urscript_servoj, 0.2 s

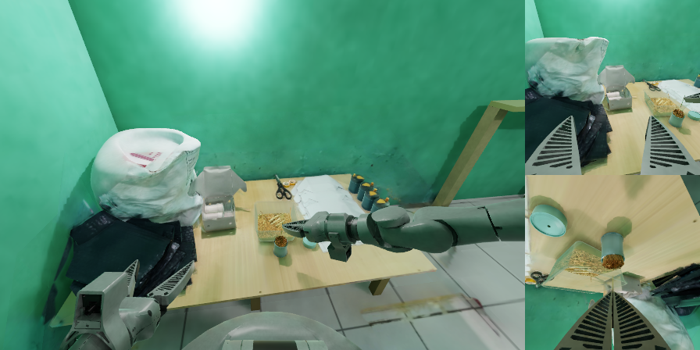R joints 43 -64 -135 -114 -103 -6 5, 548 -54 136, 54 64 -55, -75 66 4, 0. L joints 127 -3 -9 -163 -5 18 -7, 337 256 231, 93 -1 -37, -1 -100 0, 119. Base. Camera 37 27 678, 84 0 -54, 0 -100 0
servoj([0.7503, -1.1164, -2.3625, -1.9935, -1.8021, -0.1042, 0.0865]) # right
rq_move(255) # right
servoj([2.2098, -0.0535, -0.1493, -2.8448, -0.0937, 0.3126, -0.1135]) # left
rq_move(2) # left
set_base([0.000, 0.000, 0.0000])

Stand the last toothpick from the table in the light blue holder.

servoj([0.7162, -1.1259, -2.3318, -1.9952, -1.8550, -0.0985, 0.1021]) # right
set_base([0.000, 0.000, 0.0003])
